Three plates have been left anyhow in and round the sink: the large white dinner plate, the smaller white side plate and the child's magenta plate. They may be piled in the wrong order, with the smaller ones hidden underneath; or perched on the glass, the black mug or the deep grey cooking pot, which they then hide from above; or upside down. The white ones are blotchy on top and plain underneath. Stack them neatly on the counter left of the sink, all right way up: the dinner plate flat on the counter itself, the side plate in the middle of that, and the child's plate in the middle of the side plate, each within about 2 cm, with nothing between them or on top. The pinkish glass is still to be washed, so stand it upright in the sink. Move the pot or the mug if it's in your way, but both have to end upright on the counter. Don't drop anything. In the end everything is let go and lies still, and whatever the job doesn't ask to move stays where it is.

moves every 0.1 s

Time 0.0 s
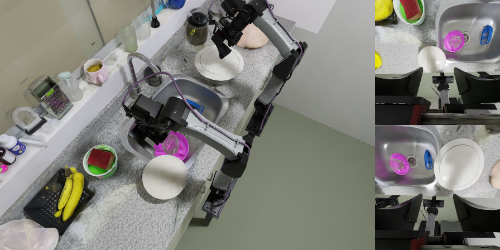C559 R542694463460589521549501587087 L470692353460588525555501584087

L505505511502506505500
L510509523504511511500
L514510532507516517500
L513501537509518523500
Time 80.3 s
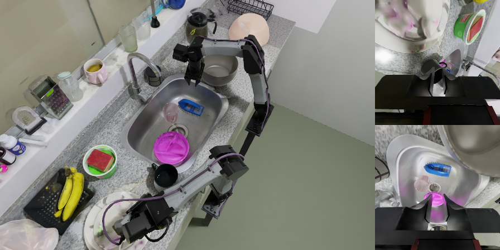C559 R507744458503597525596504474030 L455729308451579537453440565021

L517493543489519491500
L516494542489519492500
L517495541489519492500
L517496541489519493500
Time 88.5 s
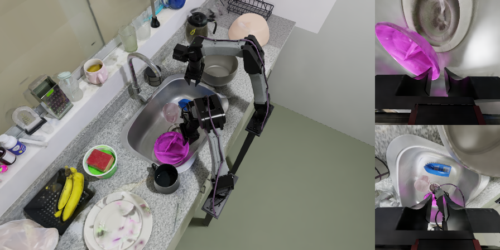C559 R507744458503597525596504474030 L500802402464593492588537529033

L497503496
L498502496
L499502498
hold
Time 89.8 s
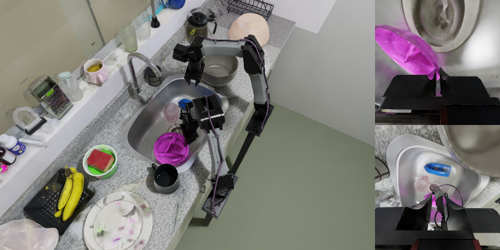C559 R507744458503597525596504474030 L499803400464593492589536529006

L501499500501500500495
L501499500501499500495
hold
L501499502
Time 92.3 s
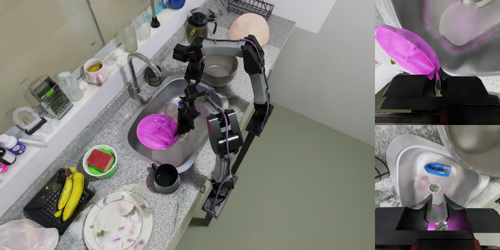C559 R507744458503597525596504474030 L487749386444583493583555494006

L473451464495499508495
L473454462496497508495
L474457460497496507495
L475461458498495507495
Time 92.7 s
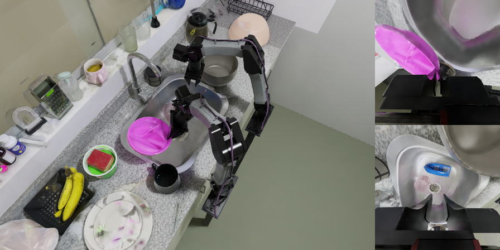C559 R507744458503597525596504474030 L479740377443581491582558500006

L476464457498494506495
L478469456499493506495
L479472456500492505495
L480477456500492505495
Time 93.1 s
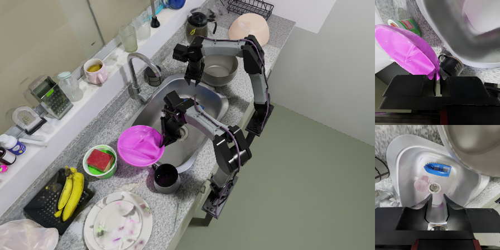C559 R507744458503597525596504474030 L472734364442580486579560511006

L480479457501492504495
L481482458502492504495
L481484460503492505495
L480486462503493506495
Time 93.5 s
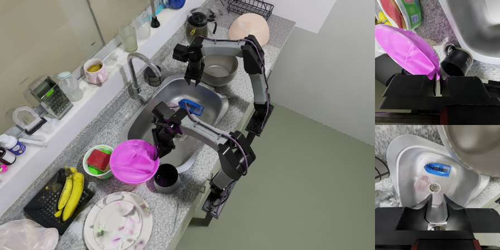C559 R507744458503597525596504474030 L467733349445581479578559522006

L479487464504493507495
L477488465504494508495
L477489465504494509495
L476490466503495510495
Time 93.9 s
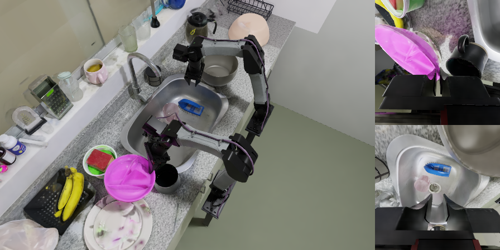C559 R507744458503597525596504474030 L462735336447581475574558533006

L475491466503496510495
L474492466502496511495
L474493466501497511495
L474494467501498511495
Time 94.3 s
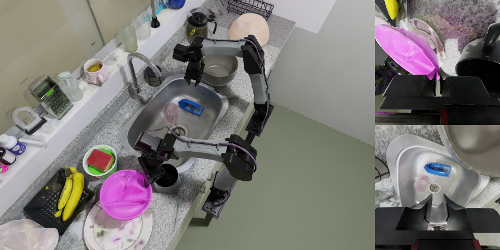C559 R507744458503597525596504474030 L458739323449581471570559541006

L473495468500498512495
L473498468500499511495
L473501468500499510495
L473505470500500508495
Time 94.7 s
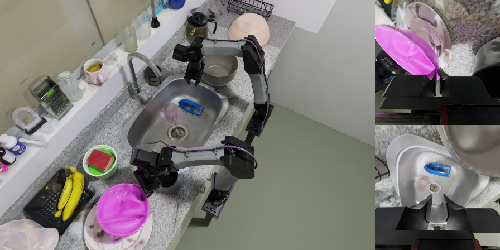C559 R507744458503597525596504474030 L455744311448580470565560546006

L474508475499501506495
L476506482499502505495
L478503487499503505495
L479501489499503505495
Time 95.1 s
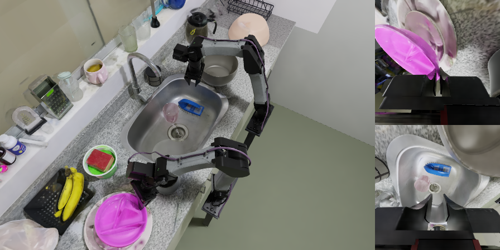C559 R507744458503597525596504474030 L452750305450581470565558548006

L481501490499503505495
L482500491499502504495
L483496493498502504495
L484495494498502504495
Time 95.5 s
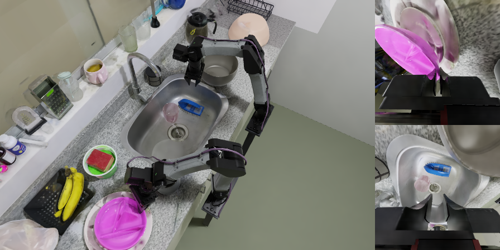C559 R507744458503597525596504474030 L452753303452582471567556549006

L483494494498502505495
L483494493499502505495
L483495493499502504495
L484495494499502504495
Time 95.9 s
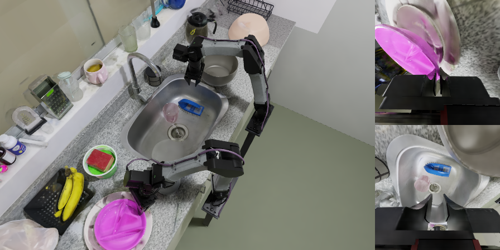C559 R507744458503597525596504474030 L451755301453584471567555550006

L483492495498502505495
L483489496498502506495
L483487497497502506495
L484488497497502506495
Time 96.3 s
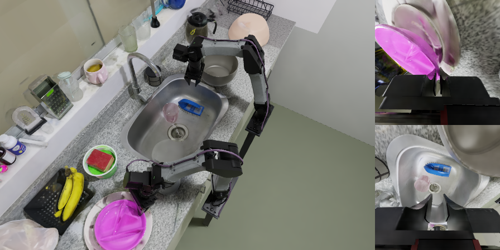C559 R507744458503597525596504474030 L451756301453584472568554550006

L484488497497502506495
L484488497497502506495
L486489497498502505495
L488490498498501504495
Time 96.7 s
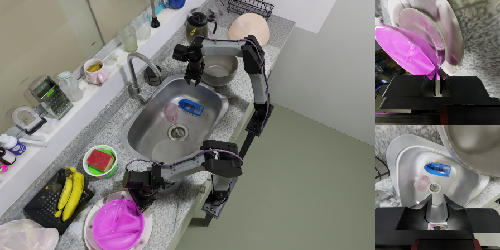C559 R507744458503597525596504474030 L449755301451582472567557548006

L491491498499500503495
L493493499
L498496499
hold
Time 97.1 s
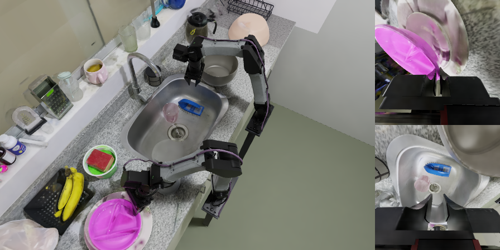C559 R507744458503597525596504474030 L447753301448581472566559547006

hold
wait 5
L501502501502501495495
L500504502504502491495
L501507504506503487495
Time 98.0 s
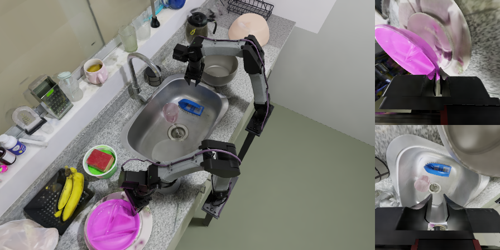C559 R507744458503597525596504474030 L445752300450582472567557548006

L505512506508503484495
L509515509509504482495
L511516510510505481495
L512517509508504484495
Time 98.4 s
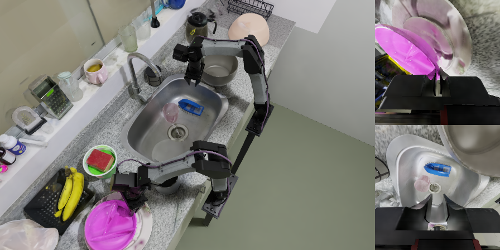C559 R507744458503597525596504474030 L443753300459588477573547549006

L514518508506504488495
L514517508505503491495
L513517507504503493495
L512518506504502494495
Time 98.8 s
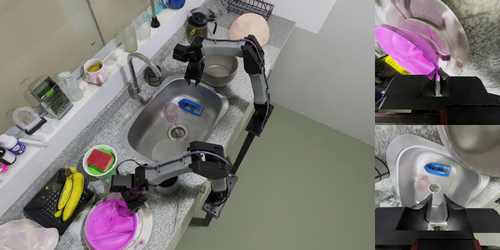C559 R507744458503597525596504474030 L444755301462590479576543549006

L512519506504502494495
L512518505504502494495
L512517505503502494495
L511515505503502495495
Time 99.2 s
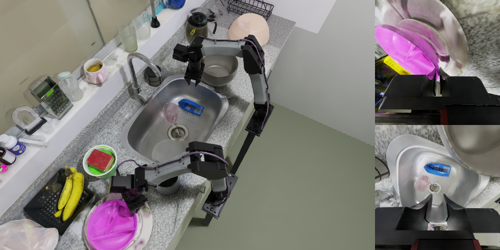C559 R507744458503597525596504474030 L444756301463591480576542549006

L511514505503501495495
L511514506503501495495
L511514505503501495495
L510513505503501496495
L507508504502501497495
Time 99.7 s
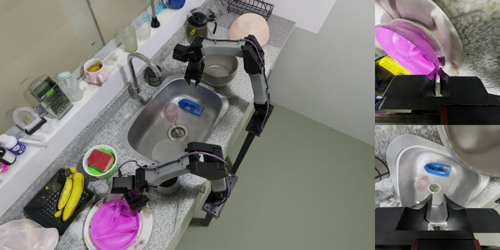C559 R507744458503597525596504474030 L446759302466592482578538550006

L503503502
hold
hold
hold
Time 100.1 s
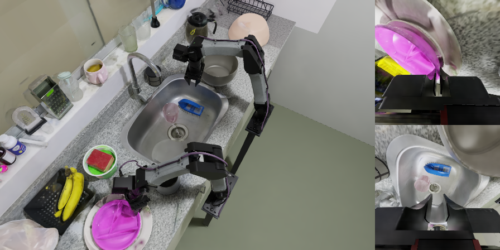C559 R507744458503597525596504474030 L447759302467593483578538550006

L501500500500500500519
L501500500500500500519
L501500500500500500516
hold
